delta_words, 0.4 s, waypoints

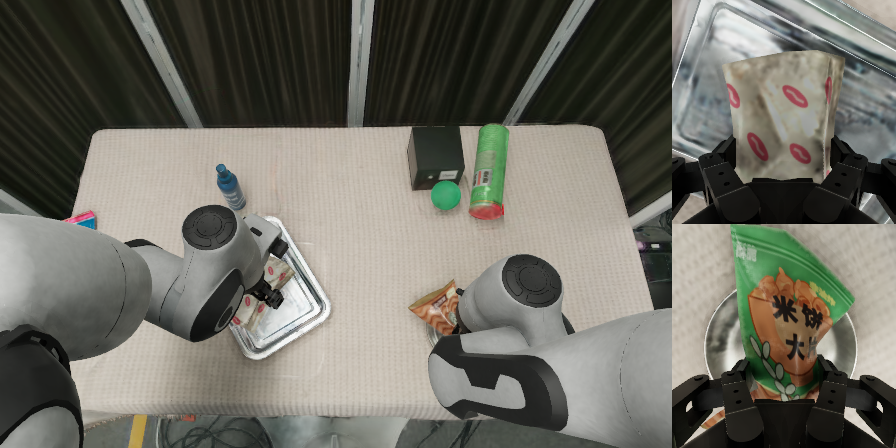R 230 841 146, 0 100 1, -51 1 -86, 52. L -163 857 219, 0 100 0, 84 0 -54, 75. Camera 871, 0 92 39, 100 0 0

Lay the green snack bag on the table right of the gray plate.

R up 58 near 2 tipaway 0 open 1 L up 57 tipaway 0 open 1
